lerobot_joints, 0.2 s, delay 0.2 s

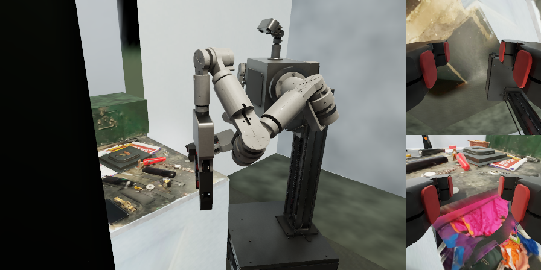R joints -85 77 139 94 -67 -122 -70, 390 -198 28, 95 4 -30, 6 -100 5, 106. L joints -148 -62 126 -112 -73 133 -65, 377 431 150, -1 -1 -100, -2 -100 1, 106. Camera 459 1214 656, -10 -93 -34, -99 10 0
{"right_j1.pos": -85.0, "right_j2.pos": 77.2, "right_j3.pos": 138.7, "right_j4.pos": 93.6, "right_j5.pos": -67.3, "right_j6.pos": -122.5, "right_j7.pos": -70.0, "right_grip.pos": 100, "left_j1.pos": -148.1, "left_j2.pos": -61.8, "left_j3.pos": 125.6, "left_j4.pos": -112.1, "left_j5.pos": -72.7, "left_j6.pos": 133.2, "left_j7.pos": -64.8, "left_grip.pos": 100}

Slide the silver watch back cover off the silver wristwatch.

{"right_j1.pos": -87.7, "right_j2.pos": 79.2, "right_j3.pos": 140.2, "right_j4.pos": 92.6, "right_j5.pos": -68.9, "right_j6.pos": -121.5, "right_j7.pos": -73.1, "right_grip.pos": 100, "left_j1.pos": -148.1, "left_j2.pos": -61.8, "left_j3.pos": 125.6, "left_j4.pos": -112.1, "left_j5.pos": -72.7, "left_j6.pos": 133.2, "left_j7.pos": -64.8, "left_grip.pos": 100}
